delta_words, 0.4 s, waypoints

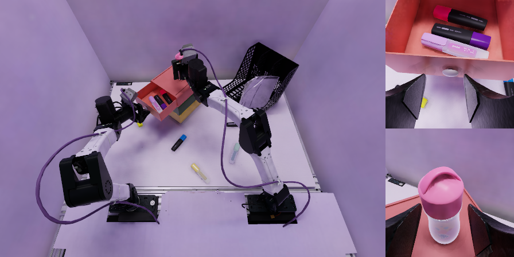R -72 556 698, -42 -2 91, 91 1 42, 67. L -251 666 525, 56 28 78, 81 1 -58, 55. Camera 854, -2 85 52, 100 2 0

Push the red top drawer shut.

R right 4 down 14 away 4 tipnear 1 tipright 1 open 3 L right 66 up 8 away 74 cw 2 tipright 1 open 1
